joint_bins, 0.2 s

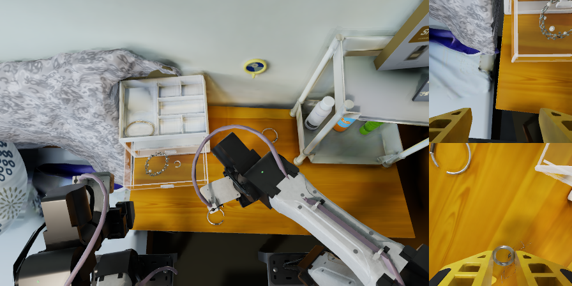R joints 42 82 59 -56 1 -74, 211 -43 115, 16 14 -98, 88 43 20, 16. L joints 8 35 46 -74 2 4, 144 246 175, 47 4 -88, 7 -100 -1, 53. Camera 68 13 807, 34 0 -94, -1 -100 0

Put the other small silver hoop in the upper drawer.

131 119 140 126 127 142 0 128 128 128 128 128 128 146
